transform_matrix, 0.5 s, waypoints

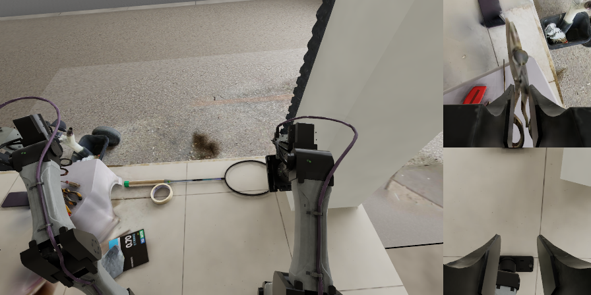R 276 -252 301, 47 1 -88, 0 -100 -1, 42. L 416 495 307, 35 77 -53, 94 -29 19, 16. Camera -42 -57 886, 64 -4 -77, -7 -100 0
right matrix: 0.885 0.001 0.466 0.276 -0.005 -1.000 0.013 -0.252 0.466 -0.013 -0.884 0.301; gripper: 0.042
left matrix: 0.006 0.938 0.348 0.416 0.566 -0.290 0.772 0.495 0.825 0.192 -0.532 0.307; gripper: 0.016

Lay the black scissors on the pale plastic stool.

right matrix: 0.884 0.001 0.468 0.276 -0.006 -1.000 0.014 -0.252 0.467 -0.015 -0.884 0.301
left matrix: 0.117 0.924 0.363 0.456 0.612 -0.355 0.707 0.481 0.782 0.139 -0.607 0.244; gripper: 0.000
